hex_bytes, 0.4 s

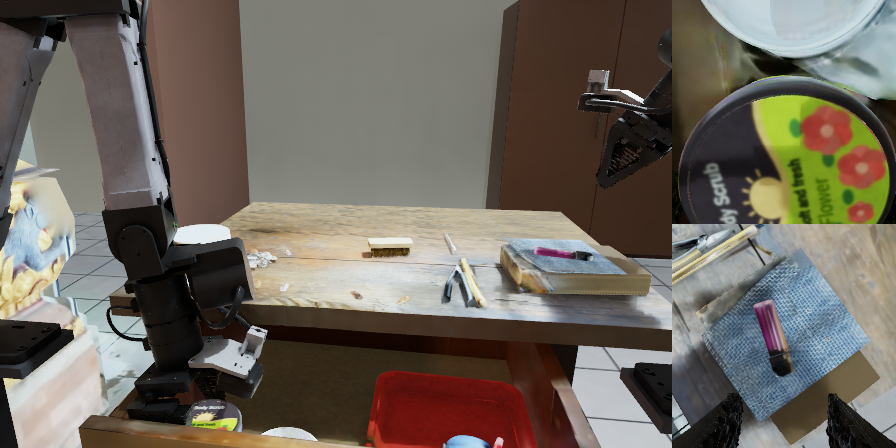R 378 125 651, -38 87 31, 65 1 76, 43. L -166 398 489, 17 98 -4, -18 -1 -98, 94. Camera 287, 0 29 96, 100 0 0

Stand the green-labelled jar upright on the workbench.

8008008008008008008787F88028037E57F5801000
